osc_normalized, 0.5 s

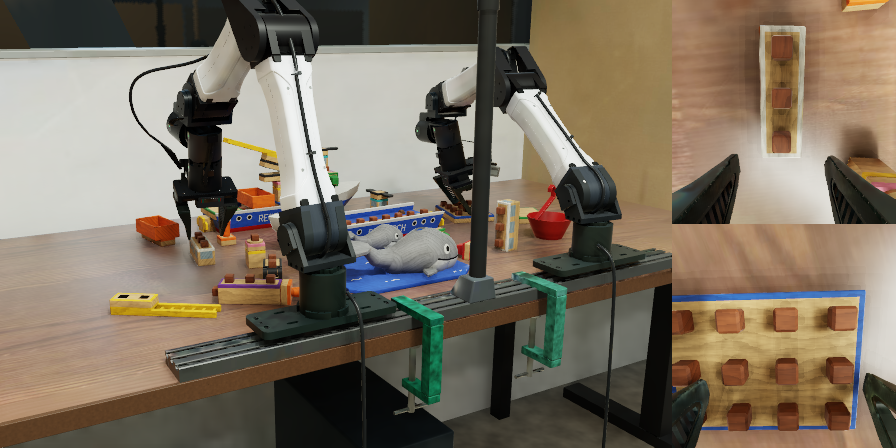R 463 -347 34, -6 -25 -97, -96 28 -1, 96. L 397 284 65, 26 -4 -97, -14 -99 0, 55. Camera -784 651 379, 86 -46 -24, -47 -88 0

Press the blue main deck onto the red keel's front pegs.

[0.002, -0.002, -0.001, 0.000, 0.000, 0.000, -1.00, 0.000, 0.000, 0.000, 0.000, 0.000, 0.000, -0.15]
